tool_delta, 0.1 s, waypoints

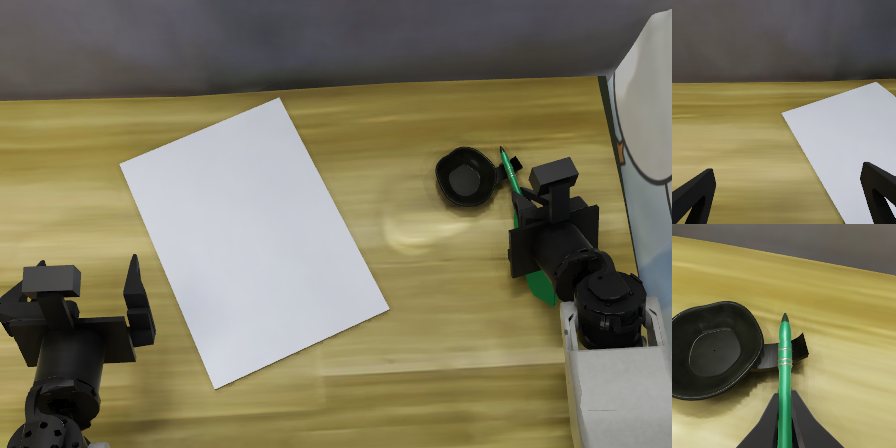R 217 935 410, -25 51 82, 95 -1 30, 7. L -246 818 282, -5 35 93, 100 1 5, 89. Camera 952, 0 93 38, 100 0 0

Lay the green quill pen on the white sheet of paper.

R500502500501502500493
